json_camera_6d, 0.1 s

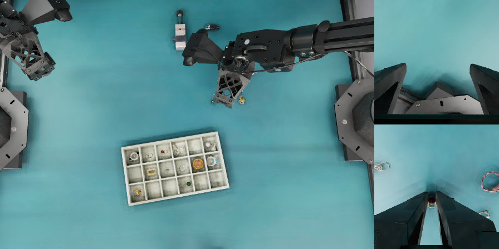R 112 -99 817, 3 21 98, 41 -90 18, 6. L -328 -143 727, -1 21 98, 61 78 -16, 63. Camera 794, 0 -20 -98
{"right": {"position": [0.112, -0.099, 0.817], "rotation": [-0.912, -0.395, 0.107, 0.409, -0.895, 0.178], "gripper": 0.006}, "left": {"position": [-0.328, -0.143, 0.727], "rotation": [0.796, -0.591, 0.130, 0.605, 0.780, -0.159], "gripper": 0.063}}

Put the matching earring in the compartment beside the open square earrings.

{"right": {"position": [0.111, -0.099, 0.815], "rotation": [-0.912, -0.395, 0.107, 0.409, -0.895, 0.178], "gripper": 0.000}, "left": {"position": [-0.328, -0.143, 0.727], "rotation": [0.796, -0.591, 0.130, 0.605, 0.780, -0.159], "gripper": 0.063}}
